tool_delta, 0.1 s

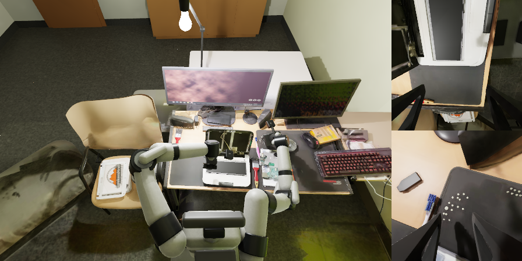R 423 1115 704, -20 82 54, 95 3 30, 43. L 60 989 490, 1 100 8, -8 8 -99, 84. Camera 1156, -1 82 57, 100 1 0

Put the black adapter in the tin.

R518472509512501481510 L500500500500500500499
